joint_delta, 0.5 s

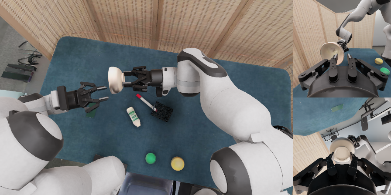R joints 23 29 8 -115 96 99 14, 413 266 252, -33 94 0, -86 -30 41, 55. L joints 41 4 18 -152 -63 79 120, 323 337 251, 51 -86 -3, -86 -50 -10, 35. Camera 159 97 1021, 25 8 -96, 30 -96 0

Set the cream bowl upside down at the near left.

R584424498468369677577459 L472500474640604510421501
